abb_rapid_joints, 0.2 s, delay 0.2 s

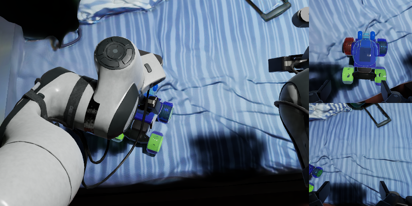R joints -5 -63 -6 -160 1 123 -10, 346 -299 376, 46 4 -89, 1 -100 -3, 90. L joints -14 -26 -15 -159 -6 143 -3, 361 63 188, 17 -4 -99, -37 -93 -2, 89. Camera -61 34 1095, 43 -3 -90, -7 -100 0
T_ROB_R: MoveAbsJ [-4.8,-62.9,-6.4,-160.3,0.9,123.2,-10.1], vmax, fine, tool0;
T_ROB_R: g_MoveTo 89.6;
T_ROB_L: MoveAbsJ [-14.5,-25.7,-15.0,-159.0,-6.1,143.0,-2.8], vmax, fine, tool0;
T_ROB_L: g_MoveTo 89.4;

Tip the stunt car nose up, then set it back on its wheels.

T_ROB_L: MoveAbsJ [-15.0,-19.3,-15.9,-156.9,-6.5,146.0,-2.9], vmax, fine, tool0;
